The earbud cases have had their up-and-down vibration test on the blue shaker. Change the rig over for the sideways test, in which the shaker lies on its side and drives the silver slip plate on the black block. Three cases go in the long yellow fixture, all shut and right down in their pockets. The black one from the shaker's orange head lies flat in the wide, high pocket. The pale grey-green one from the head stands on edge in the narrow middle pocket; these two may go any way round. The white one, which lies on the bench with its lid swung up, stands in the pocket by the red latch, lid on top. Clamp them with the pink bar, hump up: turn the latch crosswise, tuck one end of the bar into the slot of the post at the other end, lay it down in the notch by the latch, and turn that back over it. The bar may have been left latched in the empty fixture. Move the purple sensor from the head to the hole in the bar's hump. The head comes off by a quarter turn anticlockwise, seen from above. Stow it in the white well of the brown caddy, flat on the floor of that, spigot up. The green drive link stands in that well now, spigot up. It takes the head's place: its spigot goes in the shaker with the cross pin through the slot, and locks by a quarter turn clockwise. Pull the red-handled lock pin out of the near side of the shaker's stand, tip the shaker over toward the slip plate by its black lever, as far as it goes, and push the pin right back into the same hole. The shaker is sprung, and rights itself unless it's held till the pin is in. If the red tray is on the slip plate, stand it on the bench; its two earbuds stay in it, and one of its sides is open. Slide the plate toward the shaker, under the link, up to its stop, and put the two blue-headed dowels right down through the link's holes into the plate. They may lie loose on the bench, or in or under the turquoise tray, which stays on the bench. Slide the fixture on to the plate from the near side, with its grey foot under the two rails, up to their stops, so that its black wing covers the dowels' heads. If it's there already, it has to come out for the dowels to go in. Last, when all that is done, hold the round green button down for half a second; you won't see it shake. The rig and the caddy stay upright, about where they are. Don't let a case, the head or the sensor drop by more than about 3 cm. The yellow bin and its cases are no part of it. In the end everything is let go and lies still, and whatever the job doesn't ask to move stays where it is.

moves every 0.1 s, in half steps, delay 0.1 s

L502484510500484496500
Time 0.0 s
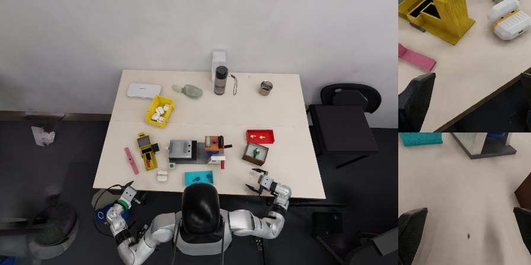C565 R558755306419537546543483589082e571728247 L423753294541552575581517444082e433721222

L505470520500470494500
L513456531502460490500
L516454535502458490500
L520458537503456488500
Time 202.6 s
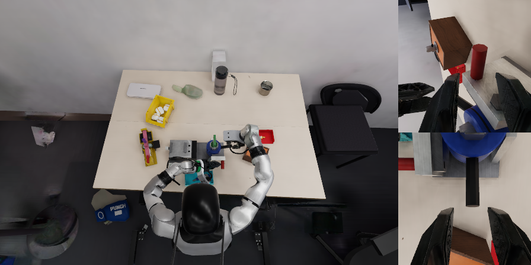C565 R537734341466594500499500600033e558689295 L521743318585550517450586501034e445725284

hold
R502504498
hold
hold
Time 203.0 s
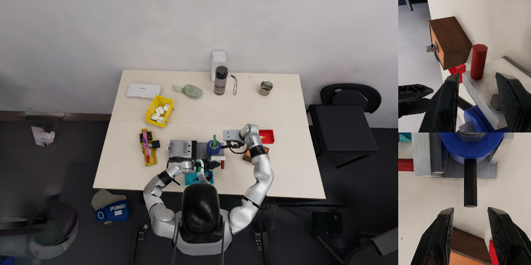C565 R536734341466594499499500600033e557688295 L521743318585550517450586501034e445725284

hold
hold
hold
hold
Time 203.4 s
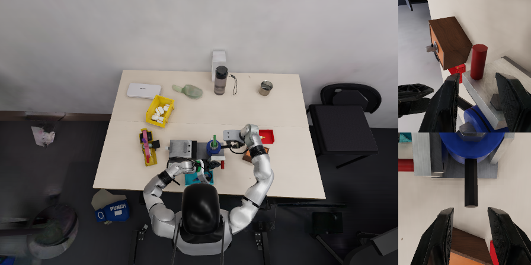C565 R537734341466594499499501600033e557688295 L521743318585550517450586501034e445725284

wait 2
R494512502 L510506500
R488522501 L520512503
R486528499 L522516505
R488528497 L516516507
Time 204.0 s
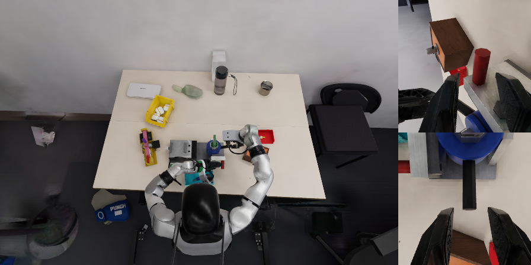C565 R535736341466594500500500600033e557688295 L524744318585549516450587501034e447726285

R490524498 L512514505
R490520498 L512512505
R490520498 L512510503
R494514498 L508506502
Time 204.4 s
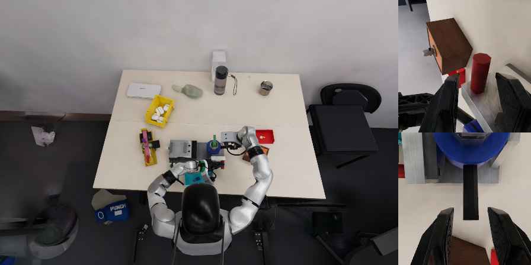C565 R534739341466594500500500600033e557689296 L527746319585550516450586501034e449726286

R494514498 L508506502
R494516498 L510506502
R494514498 L508506502
R496510498 L504504500
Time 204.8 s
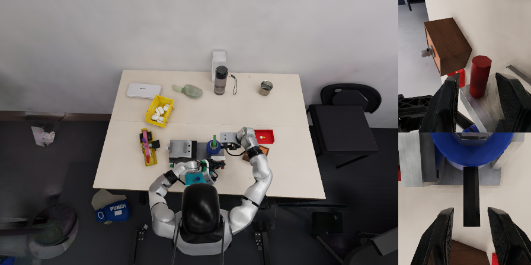C565 R533741341466594500500500600033e557690296 L528747319585550517450586501034e451726286

R498506498498498502473 L500502500502500502473
R498506498498500502473 L500500500502500500473
R498504498498500502486 L500500498500500500486
R498504498498500500492 L500498498500500500491
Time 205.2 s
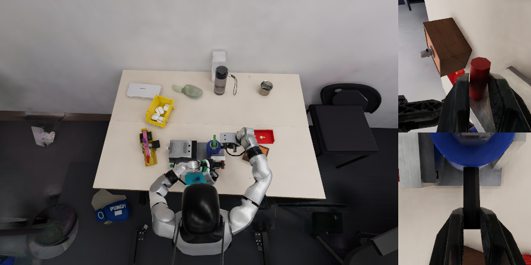C565 R533742341465594500500500600015e557691296 L528748319585550517449586501017e451726286

R498502498498498500492 L500498498500500500491
R498502498498498500492 L500500498500500500491
hold
hold
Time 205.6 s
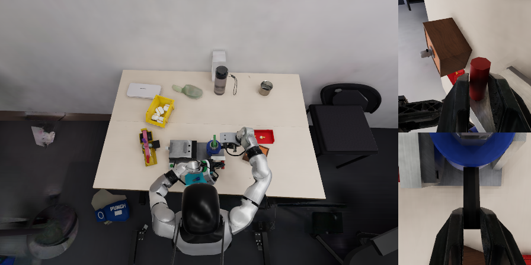C565 R533742341465594500500500600015e557691296 L528747319585550517449586501017e451727286

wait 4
L501500488
L501500474
L500498464
L500498462
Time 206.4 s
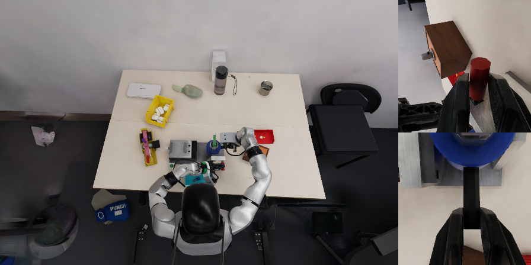C565 R533742341465594499500501600015e557691296 L528747316585550517450586500017e450728284

L500498464
L500498466
L501500476
L500500490
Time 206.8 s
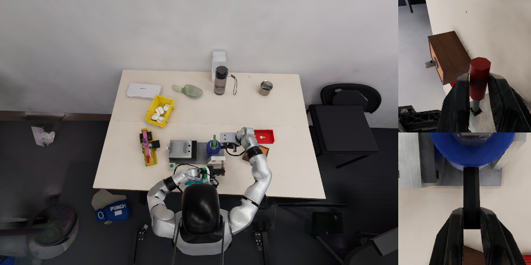C565 R533742341465594499500501600015e556691296 L528747310585549517450587501017e448730281

R492486500
R486472501
R478460501
R468450501
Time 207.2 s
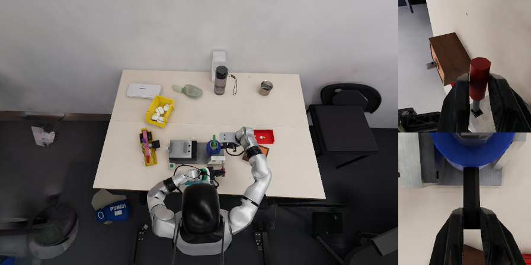C565 R533741341468595499500501600015e556690296 L528747310585549517450586501017e448731281

R458446500502500506490
R450444502502498508490
R446448501502498508490
R442452501502498508490
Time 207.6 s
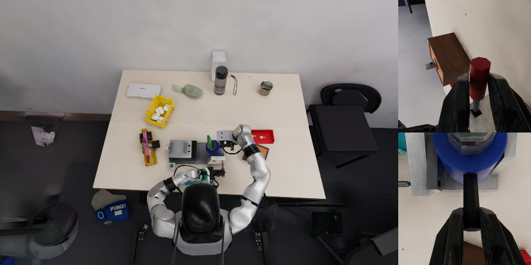C565 R529735341469595499502502600015e554687297 L528747309585550517449586501017e448731281

R436458501504498508490
R430460501504496510490
R426468501504496510490
R426474503504496510490
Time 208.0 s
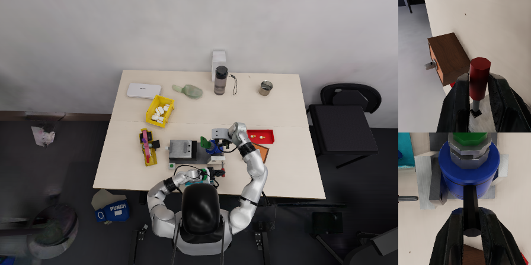C565 R522730341469595499502502600015e549684298 L528747309585550517449586501017e448731281

R428484503504496508490
R432490503504498508490e462488506
R454496502e474488505
R466504502
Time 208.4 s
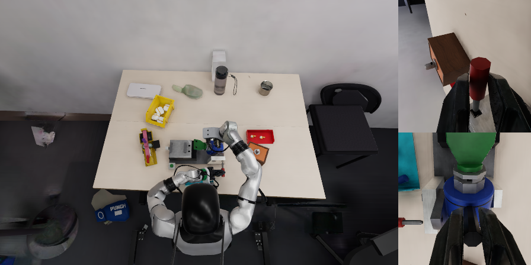C565 R512728341466594499499500600015e544683299 L528747309585550517449586501017e448731281

R470508503
R476508503
R482510503
R484512501
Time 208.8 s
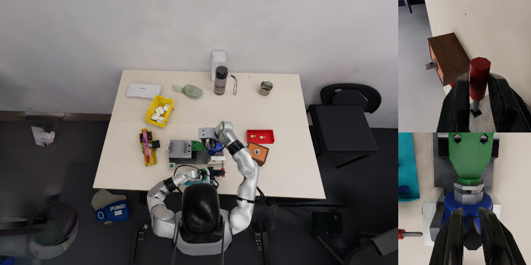C565 R508728341465594499498500600015e541682300 L528747309585550517449586501017e448731281

R484512503
R486514501
R486516501
R488518501
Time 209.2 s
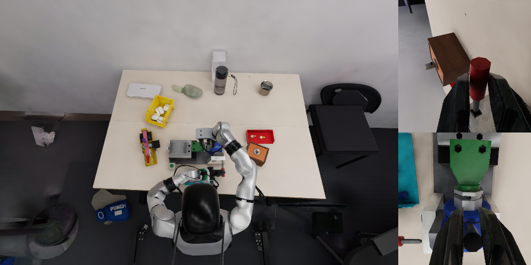C565 R505729341465594500497499600015e540683300 L528747309585550517449586501017e448731281

R494516502498506498490
R500514502496506498490
R504512502496506498490
R508512502498506498490
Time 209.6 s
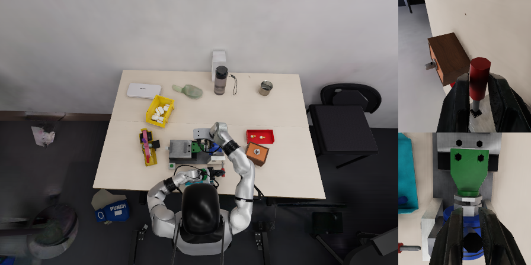C565 R502729341464593500497499600015e538683300 L528747309585550517449586501017e448731281

R510512502498506498490
R510512502498506498490
R510510502498506498490
R510512500498506498490
R510512502498506498490
R510510502498506498490
R510512502498506498490
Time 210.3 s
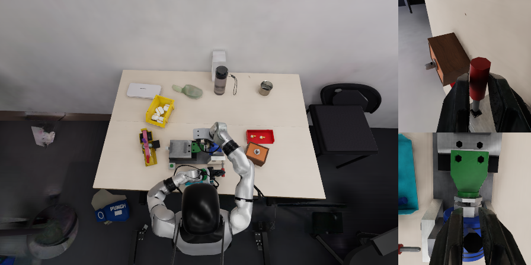C565 R502729341464593500497499600015e538683301 L528747309585550517449586501017e448731281

R510512500498506498490
R510512502498506498490
R510512502498506498490
R510510502498506498490
R510512500498506498490
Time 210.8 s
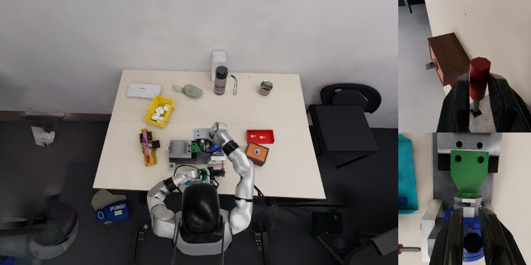C565 R502729341464593500497499600015e537683301 L528747309585550517449586501017e448731281

R508514502498506494490 L500502504
R506514502496506490490 L500502508
R506516504497508486490 L498502506
R506516502499508484490 L498502502
R508514502499508484490
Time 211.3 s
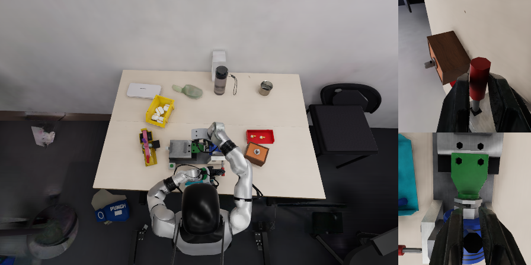C565 R501730341468595500497499600015e535683301 L528747310585550518449586501017e448730281

R508514502499506484490
R510514502499506486490
R510512502498506492490
R508512502500504494490
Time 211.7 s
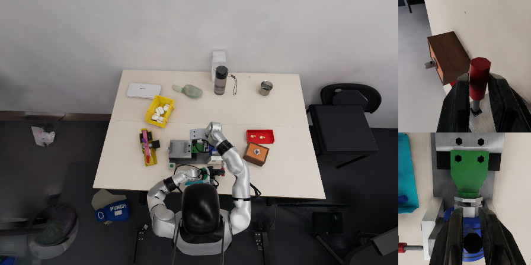C565 R501731341473596499498500600015e532683301 L528747310585550517449586501017e448730281

R508510502500504496490
R508510502500504496490
R508510502500504496490
R508510502500506496490
R510510502500506496490
R508510502500506496490
R508512502500504496490
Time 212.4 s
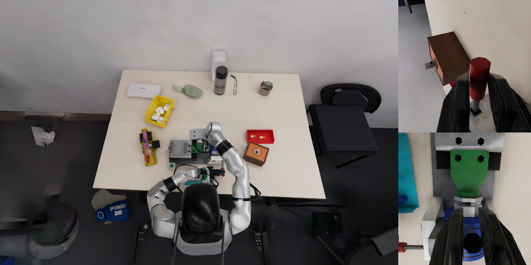C565 R501731341473596500498500600015e532683301 L528747310585550517449586501017e448730281

R510510502500504496490
R508510502500504496490
R508510502498504496490
R508510502498504496490 L500502504500502498490
R508510502500504496490 L500502508
R508510502 L499502512500504500490
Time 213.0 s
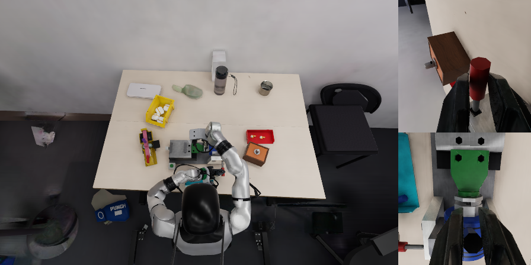C565 R501731341474596499498500600015e532684301 L528748311585549517450586501017e448730281

R508510502 L501498512
R508510502 L501498512
R506510502 L502498510
R508510502 L502500508
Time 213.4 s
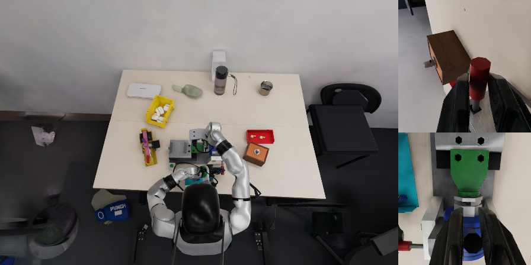C565 R501731341474597500498500600015e532683301 L528748313586549515450586502017e449729283

R508510502 L500500504
R508510502
R508510502
R508512502
R508510502
R508510502
R508510502
R508510502
R508510502
R508510502
R506510502
R508510502
R508510502498506498490
R508510502 L502500510
R508510502 L501500518
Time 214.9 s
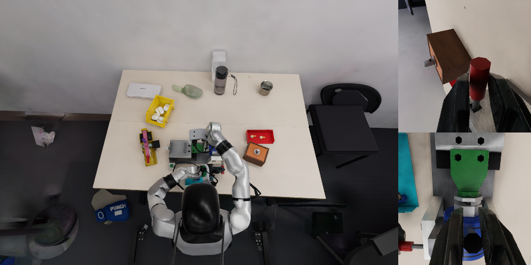C565 R501731341474597499498500600015e532683301 L528748314585550516449586502017e449728283

R508510502 L501500522
R508510502 L501500520
R508510502 L501500516
R508510502 L501500514
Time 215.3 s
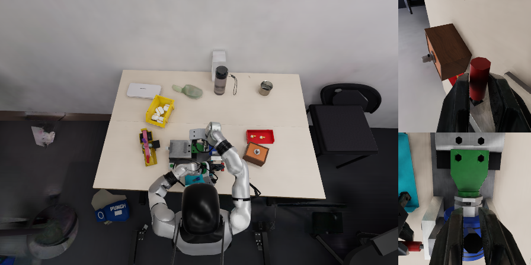C565 R501731341474596499498500600015e532684301 L528748317585550516449586502017e450727285

R508510502 L501500514
R508510502 L501500512
R508510502 L502500510
R508510502 L500500510
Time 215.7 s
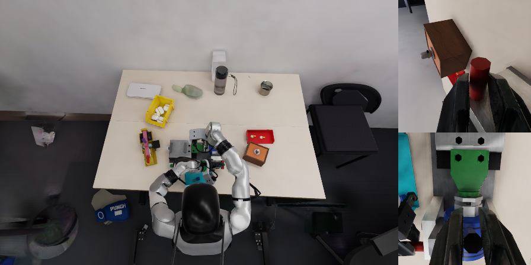C565 R501731341474596499498500600015e532684301 L528748319585550515449586502017e451726287

R508510502 L500502510
R508510502 L502502510
R508510502 L500500510
R508510502 L500502510
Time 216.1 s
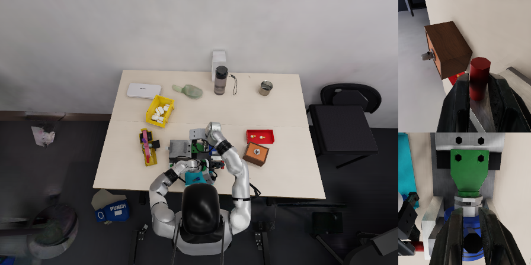C565 R501731341474596499498500600015e532684301 L528748319586549513450586503017e451725287

R508510502 L500502510
R508510502 L500500510
R508510502 L498502510
R508510502 L500502510
R508510502 L500502510
R508510502 L498502510
R508510502 L498500510
R508510502 L500500508
R508510502 L500500508
R508510502500504496518 L500502510500496500518
R508510502500504496518 L500500510500496500518
R508506502500504496513 L498500504500498500512
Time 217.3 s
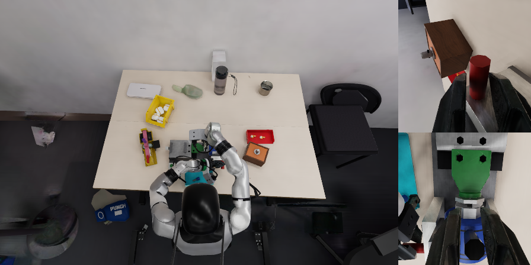C565 R500734340475597496496503600030e531684301 L528748321585550516450586501032e452725287

R511490513506508500500 L500498496
R508488510504506500500 L502498496
R504492506
R500494504
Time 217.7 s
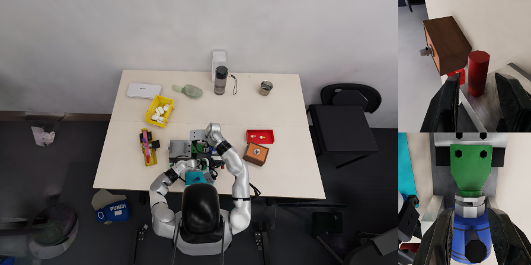C565 R502733341475597499500501600031e532684301 L528748321585550516450586501033e450725287

R506478500 L474486493
R510460498 L449472488500498500500
R510464498 L455470488
R512468501 L459464486496492500500
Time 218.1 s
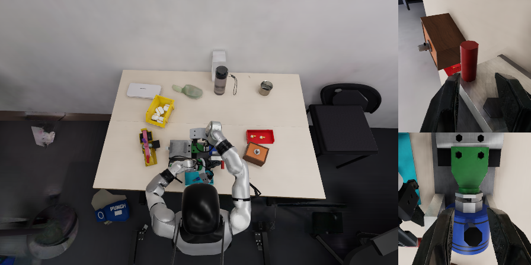C565 R502727341475597499499501600031e531682300 L521745320584551517448586501033e445724285

R514466501 L444466491492482502500
R516460503 L430464493490474504500
R514476503 L430464497490472504500
R510492502 L428466503490472504500
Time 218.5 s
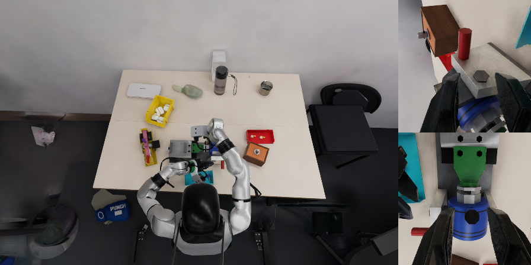C565 R504722341475597499499501600031e531680300 L509741319580555525446584490033e437722279

R506500502 L432472505490472504500
R504500502 L429480511490472504500
R504500502 L425484517490470504500
L427488521492472504500
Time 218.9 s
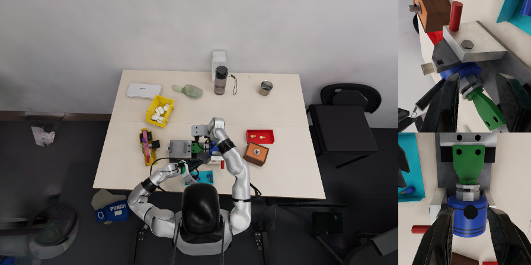C565 R504721341475597499500501600031e531679300 L496738320573559535446580476033e429719273

L427488523492470504500e477486471
L425492525492470504500e481488471
L423492526492470506500
L419492528492470506490
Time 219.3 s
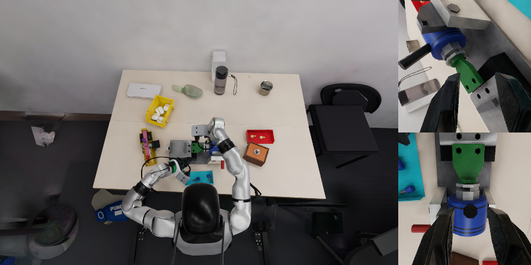C565 R504721341475597499500501600031e531679299 L483736323564563543448577464033e425715268

Re496490496 L415496530490468506490
Re496490496 L417498528490468506495
L417496528492468506492
L413496526490466506493
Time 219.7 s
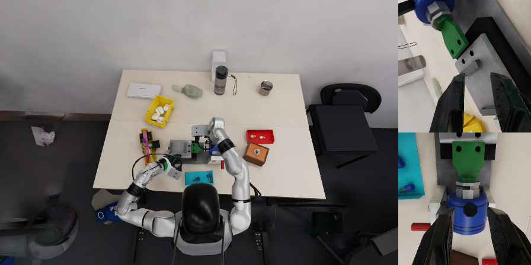C565 R505722341476597499499501600031e531678299 L470736327554568550452573451021e422711265

L415498526490468506500
L415502528490466506492
L413506530490464506492
L423504526492468506500
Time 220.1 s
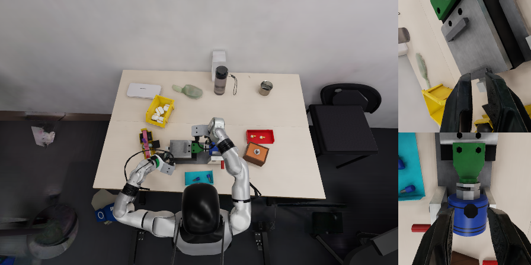C565 R504722341476597499500501600031e531678299 L457737332541573554459568439010e421709264

L430514531492466508500
L440524533490466508500
L446530532490468510500
L459534524490472510491
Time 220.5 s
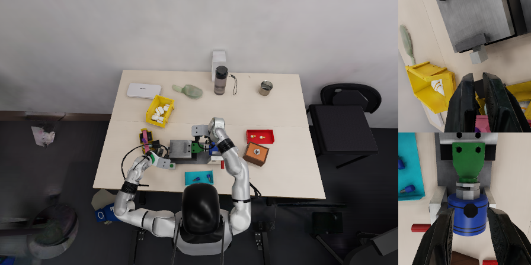C565 R504722341476597499500501600031e531678299 L449739337530577556469564430009e422709266

L471532521492476508491
L479530519494480506500
L479526515494484506500
L479520513496486506500
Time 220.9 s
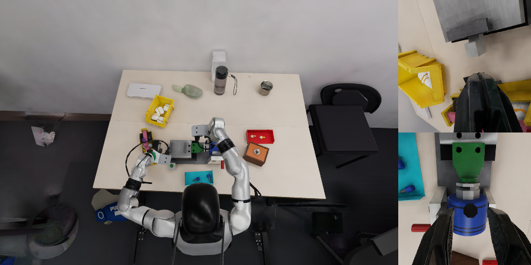C565 R504722341476597499500501600031e531678299 L447744340523580556474560425000e424712269

L481518511496488506500
L482516509496488506500
L484516509498488506500
L484514509498488506500
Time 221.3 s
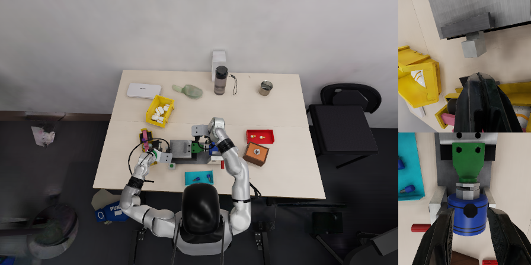C565 R504722341476597499500501600031e531678299 L446747342519581555477558422000e426713271

L486508507498492504500
Re496492496 L486502505500494504500
Re496492496 L486502501
L488502501
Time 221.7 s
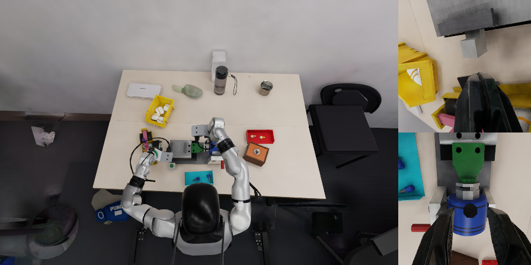C565 R504721341476597499499501600031e530678299 L446748342517582555478558422000e426714272

R504502500 L490502502
L490502502
L490500500
L492500500
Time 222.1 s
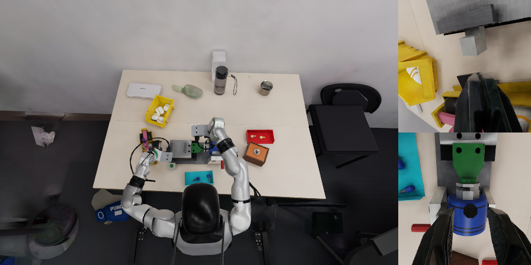C565 R504722341476597499500501600031e530677299 L445748343516582555478558421000e426714272

L494500500
L496498502
hold
hold
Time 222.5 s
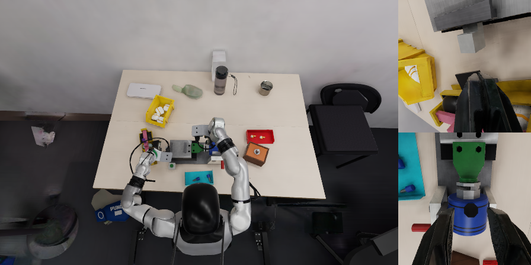C565 R505722341476597499500501600031e530677299 L444748342515582555478557421000e426714272

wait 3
L514498501500500498500
L528500501
L534500502
L530502497
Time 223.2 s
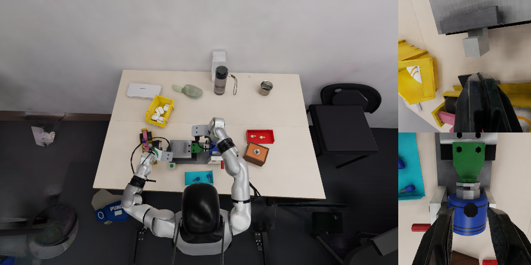C565 R505722341476597499500501600031e530677299 L447747343516581556479558421000e427714272

L524502497
L524502497
L524502497
L526504497
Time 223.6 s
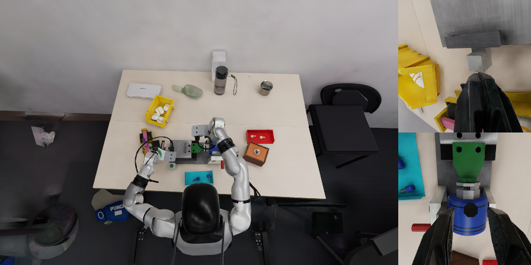C565 R505721341476597499500501600031e530677299 L450747343515581556480558421000e428715274

L528504497
L528504497
L520504497
L522502497
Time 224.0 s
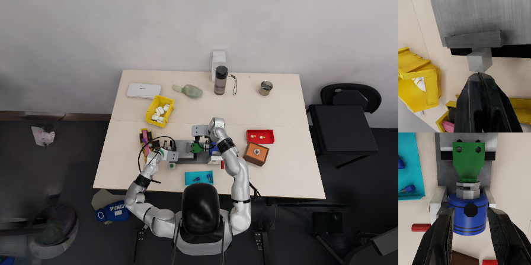C565 R505721341476597499500501600031e530677299 L453747343515581556480558421000e429716275

L524502497
L522502497
L516502497
L510504496
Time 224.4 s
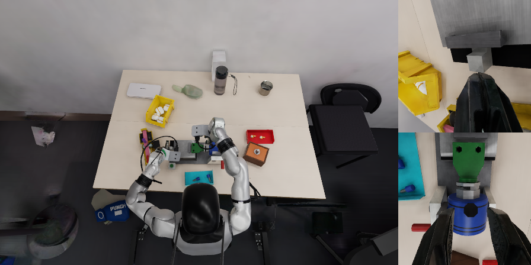C565 R505721341476597499500501600031e530677299 L455747343515581556480558421000e429716275

L510504496
L510504496
L510504496
L510502496
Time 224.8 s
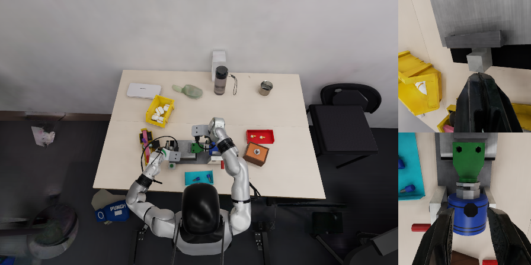C565 R505721341476597499500501600031e530677299 L455747343515581556480558421000e430716275

L506502498
hold
hold
hold
